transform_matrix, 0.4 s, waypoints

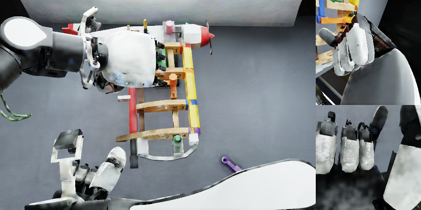R 366 133 107, 58 -74 -34, 6 -38 92, 22, tips 38 96 69, 40 50 74, 25 72 4, 40 72 -9, 54 69 -26. L 508 107 143, -24 -5 -97, 6 -100 4, 20, tips 31 -92 68, 31 -48 68, 17 -69 6, 31 -69 -8, 46 -70 -20. Camera 169 52 745, 44 0 -90, 0 -100 0
right matrix: 0.809 0.058 0.584 0.366 0.559 -0.382 -0.736 0.133 0.181 0.922 -0.342 0.107; gripper: 0.022; thumb: 0.038 0.096 0.069; index: 0.040 0.050 0.074; middle: 0.025 0.072 0.004; ring: 0.040 0.072 -0.009; little: 0.054 0.069 -0.026
left matrix: 0.968 0.064 -0.243 0.508 0.053 -0.997 -0.051 0.107 -0.246 0.036 -0.969 0.143; gripper: 0.020; thumb: 0.031 -0.092 0.068; index: 0.031 -0.048 0.068; middle: 0.017 -0.069 0.006; ring: 0.031 -0.069 -0.008; little: 0.046 -0.070 -0.020

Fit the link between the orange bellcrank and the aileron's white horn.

right matrix: 0.710 0.126 0.692 0.366 0.553 -0.710 -0.437 0.103 0.436 0.693 -0.574 0.137; gripper: 0.028; index: 0.040 0.051 0.074
left matrix: 0.969 0.058 -0.242 0.514 0.048 -0.998 -0.046 0.103 -0.244 0.033 -0.969 0.155; gripper: 0.026; thumb: 0.031 -0.091 0.068
